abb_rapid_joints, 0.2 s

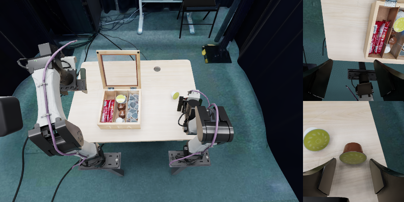R joints -3 88 6 58 7 2, 313 -263 25, 90 -16 -40, -17 -99 1, 72. L joints 18 85 93 -77 5 14, 276 312 244, 37 2 -93, 6 -100 0, 87. Camera -143 -31 866, 50 -1 -87, -3 -100 0
T_ROB_R: MoveAbsJ [-2.6,88.2,6.4,58.2,6.7,2.4], vmax, fine, tool0;
T_ROB_R: g_MoveTo 72.4;
T_ROB_L: MoveAbsJ [17.9,85.3,93.5,-76.9,5.3,13.5], vmax, fine, tool0;
T_ROB_L: g_MoveTo 87.0;

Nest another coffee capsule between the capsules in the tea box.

T_ROB_R: MoveAbsJ [-2.6,93.5,5.8,66.5,6.9,2.8], vmax, fine, tool0;
T_ROB_R: g_MoveTo 71.6;
T_ROB_L: MoveAbsJ [20.5,88.8,87.8,-68.9,6.8,17.9], vmax, fine, tool0;
